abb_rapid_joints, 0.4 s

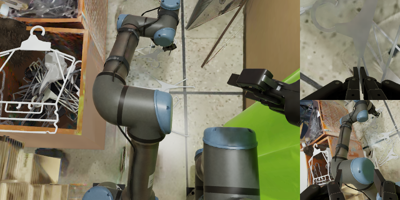R joints -1 -95 11 28 -63 -77, 255 -155 741, 46 48 -75, -22 -75 -62, 50. L joints -98 -134 -70 -73 91 -134, 702 -22 58, -10 3 -99, 81 58 -7, 5. Camera 74 0 1211, 30 3 -95, 5 -100 -2
T_ROB_R: MoveAbsJ [-0.5,-95.4,11.1,27.8,-62.9,-77.4], vmax, fine, tool0;
T_ROB_R: g_MoveTo 50.5;
T_ROB_L: MoveAbsJ [-97.6,-133.6,-69.8,-73.0,91.1,-133.8], vmax, fine, tool0;
T_ROB_L: g_MoveTo 4.7;

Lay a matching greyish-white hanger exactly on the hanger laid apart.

T_ROB_R: g_MoveTo 50.3;
T_ROB_L: MoveAbsJ [-95.7,-148.5,-44.6,-77.7,88.4,-178.3], vmax, fine, tool0;
T_ROB_L: g_MoveTo 0.1;
